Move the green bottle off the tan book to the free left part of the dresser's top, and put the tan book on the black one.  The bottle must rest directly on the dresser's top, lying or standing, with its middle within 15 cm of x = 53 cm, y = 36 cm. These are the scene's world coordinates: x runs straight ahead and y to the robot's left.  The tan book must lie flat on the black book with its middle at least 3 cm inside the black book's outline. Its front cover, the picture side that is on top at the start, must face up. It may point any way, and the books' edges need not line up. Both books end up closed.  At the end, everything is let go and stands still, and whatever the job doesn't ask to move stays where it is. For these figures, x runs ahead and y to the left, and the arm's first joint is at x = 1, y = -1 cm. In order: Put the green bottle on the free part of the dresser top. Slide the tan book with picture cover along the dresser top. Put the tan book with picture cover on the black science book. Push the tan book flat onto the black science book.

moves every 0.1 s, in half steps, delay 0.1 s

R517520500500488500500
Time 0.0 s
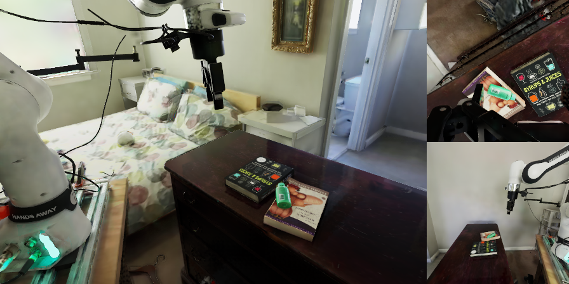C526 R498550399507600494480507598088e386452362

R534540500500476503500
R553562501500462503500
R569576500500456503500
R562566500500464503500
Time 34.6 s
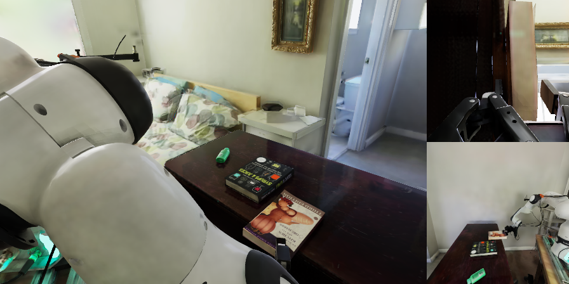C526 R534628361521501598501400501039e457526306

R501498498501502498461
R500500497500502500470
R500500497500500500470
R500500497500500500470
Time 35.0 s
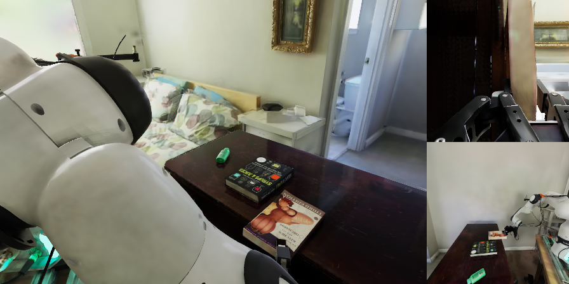C526 R534627361522500598501400500031e457525306

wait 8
R500472500500504500490
R500444500500508500490
R498412506500514500490
R495384514501516498490
R477390543501518498490
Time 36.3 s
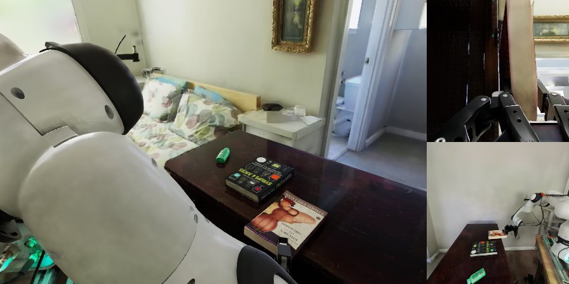C526 R535619360529501596500400501030e454517305

R460408567500516500490
R452432578502514501490
R445456588502514501490
R445468591503514500490
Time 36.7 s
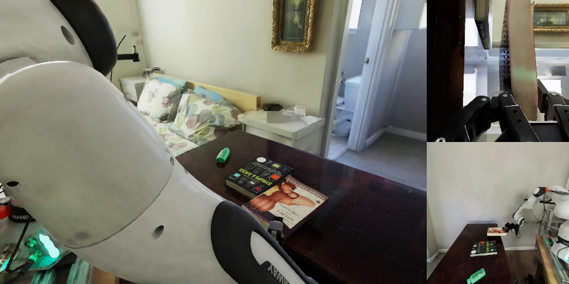C526 R531612368535501594501400501030e451506306

R449474586503514500490
R450474587503514500490
R451474586503514500490
R458472580501514498490
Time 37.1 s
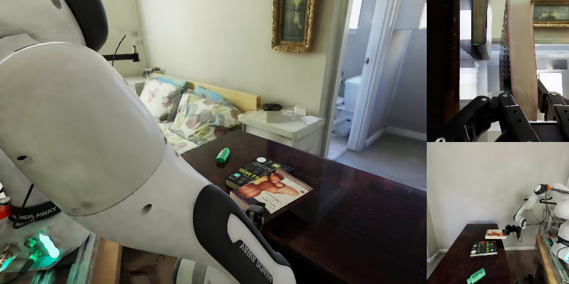C526 R523612381541501591502400501030e450501307

R457472582502514497490
R457472582502516497490
R460472577502514497490
R460476577502514497490
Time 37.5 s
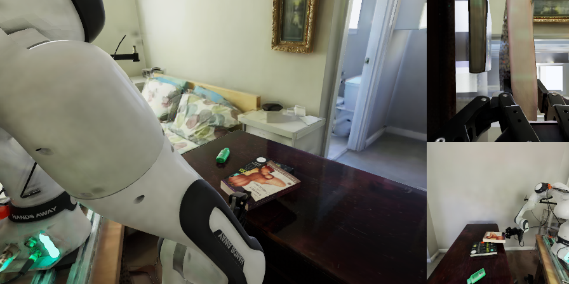C526 R515612393548502588502400501030e450499308

R466478572502512497490
R472480564502512497490
R481482555502510497490
R493484537503508495490
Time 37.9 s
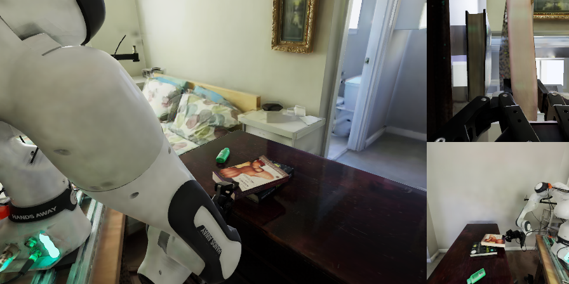C526 R509611403552503585502400502030e450499309

R501494530503508495490
R505502523503508495490
R507506525505508496490
R509508526505508496490
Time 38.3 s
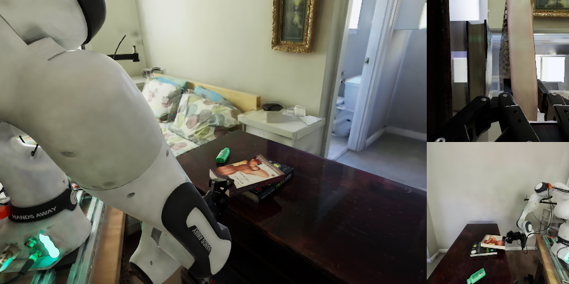C526 R507612405555503584502400503030e451500309

R509508526505508496490
R508508523505508496490
R508508523505506496490
R508508520505506496490
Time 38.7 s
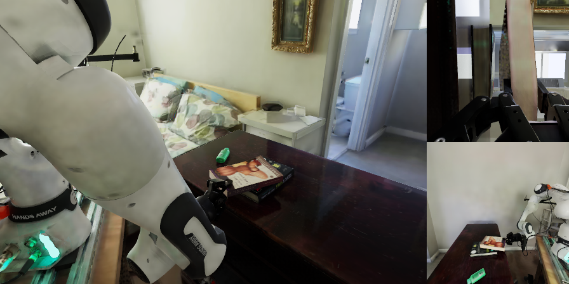C526 R506614408557503582502400503030e452503308

R510506517505506496490
R512502514505504496490
R513500509505504496490
R514498508505502496490
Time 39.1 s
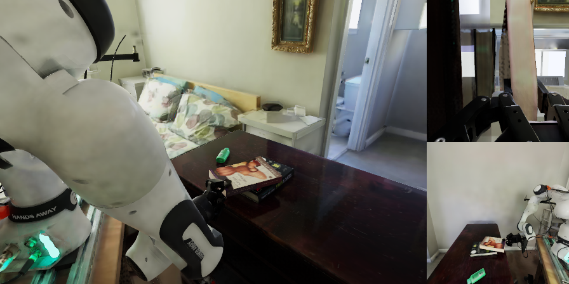C526 R505615409558503581502400502030e452505308

R515498506505502496490
R515498506505502496490
R515498506505502496490
R514496505505502496490
R510496503505502496490
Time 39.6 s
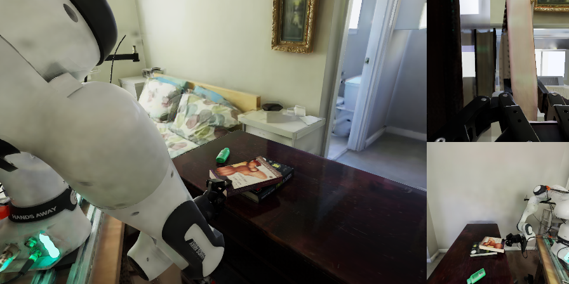C526 R506615410558502581502400501030e453506308

R506496499
R502496497
R500496497
R500496497
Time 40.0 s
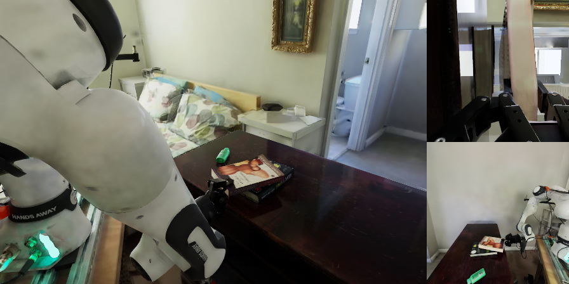C526 R507615410559500581500400500030e454507308

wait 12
R503504507497500500490
R508508513496500502490
R510510514
R512516518
R512520521495500504490
R511522520495500504490
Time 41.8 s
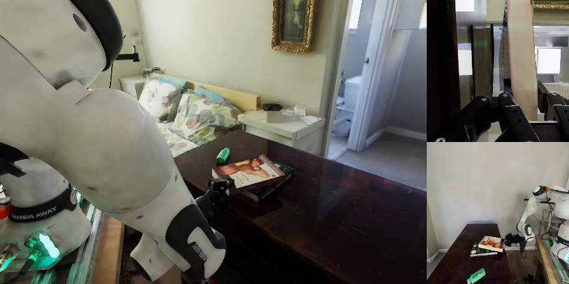C526 R508615410559500580500400500030e454507308

R509522519495500504490
R508524516495498504490
R508522513495500504517
R508522513495500504517
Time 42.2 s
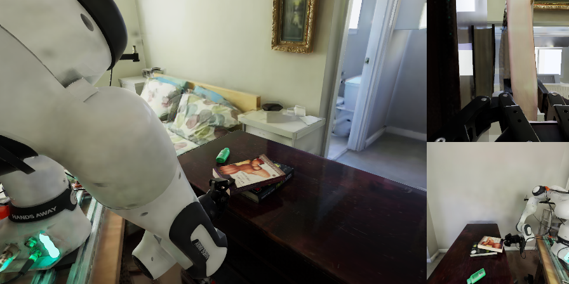C526 R508615411559500581500400500034e455507309

R506522512495500504517
R506522512497500505510
R505524511497500505500
R503524510497500505500
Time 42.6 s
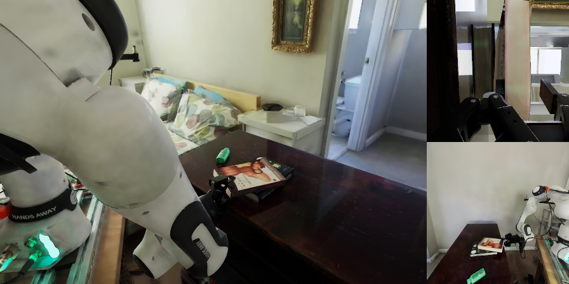C526 R509616411559501580501400501047e455507309

R503520510
R501514508
R502508504
hold
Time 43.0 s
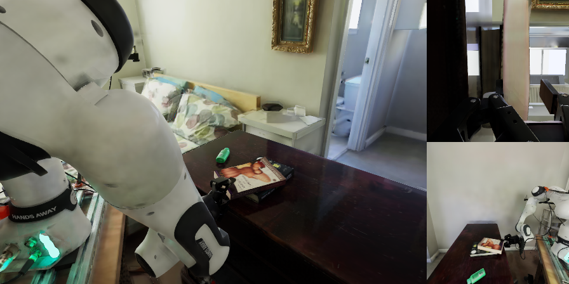C526 R509618413559503581502400502047e456509310

hold
hold
R501500498493500503500
R500502500488500506500
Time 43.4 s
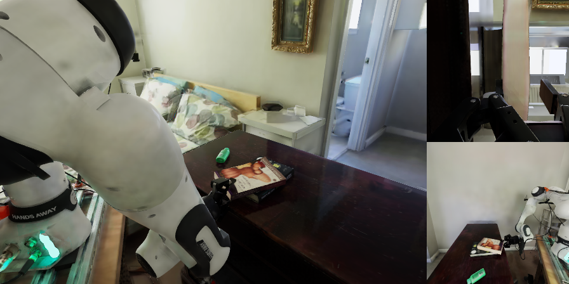C526 R510619413559504580503400503047e456509310

R500502500485500511500
R497502500481498513500
R496504499481498513500
R496504499479496512500
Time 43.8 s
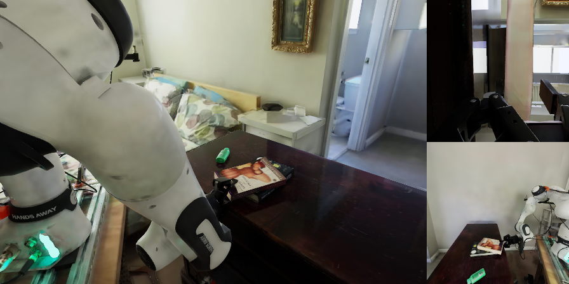C526 R511620414560513579509401509047e457506312

R492500497484496508500
R492498497488496506500
R492498494492496504500
R490496493493498503500
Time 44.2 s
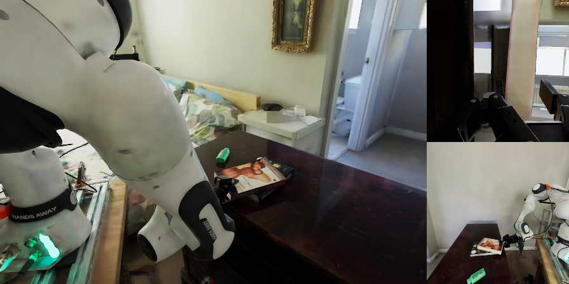C526 R511621414559517579511401513047e457503314

R490496493
R490496493
R490496493
R492496494
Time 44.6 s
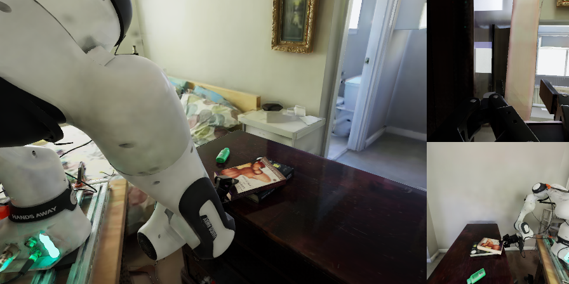C526 R511621414559519579511402515047e457501315

R493496495
R495498497
R498500496
R500502497
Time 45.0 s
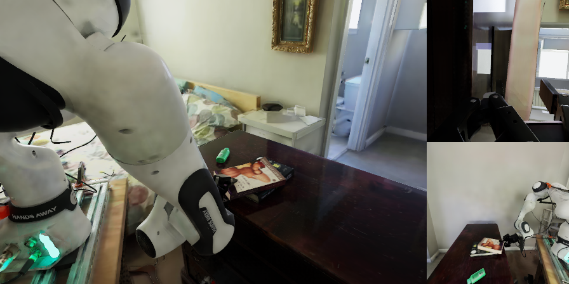C526 R510620414558520579511402517047e457499316

R500502497
hold
hold
hold
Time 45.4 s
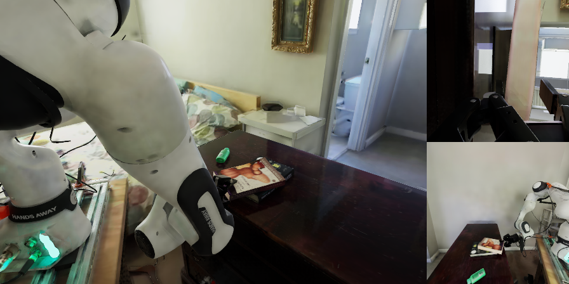C526 R509620413558520579512402517047e457499316

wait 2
R501500498
R498502496
R494502488
R490502483
R485500477
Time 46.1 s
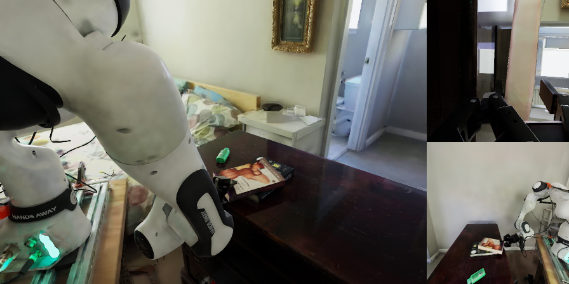C526 R509622412558521579513402517047e456499315

R481496472
R475492465
R475488460
R471486455
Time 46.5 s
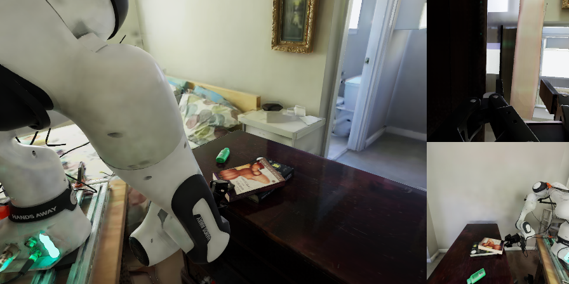C526 R506622408558521579513402517047e455498314

R471484455
R473484459
R475482465
R481482472
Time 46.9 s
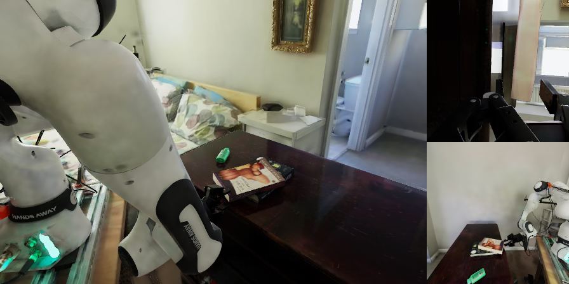C526 R503622402558521579513402517047e452496313

R482482477
R485482480
R487484484
R487482484504498498533
